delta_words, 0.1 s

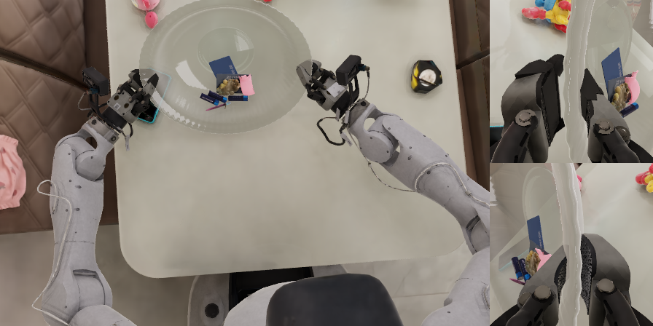R 129 1157 298, -75 4 66, 59 48 65, 7. L -213 1159 277, 64 5 77, 69 -48 -54, 9. Camera 1322, 0 100 7, 100 0 0

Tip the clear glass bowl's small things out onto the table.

R right 1 up 10 near 8 tipaway 5 tipleft 1 close 7 L right 2 up 11 near 8 tipaway 6 close 9
